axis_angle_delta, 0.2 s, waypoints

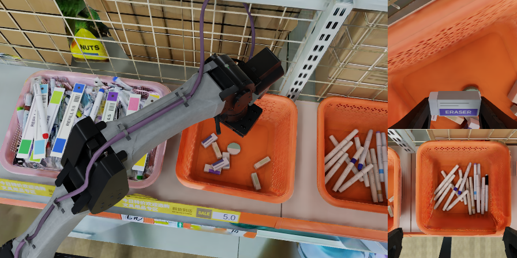R 272 -353 298, 46 1 -89, 1 -100 -1, 90. L 373 -66 89, 18 -14 -97, -50 -87 3, 41. Camera 53 -14 803, 37 5 -93, 13 -99 0

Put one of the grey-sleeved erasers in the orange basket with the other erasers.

left position: 0.2 -0.1 -3.2; rotation: 0.80 0.57 0.21 2.4; gripper: 3.5
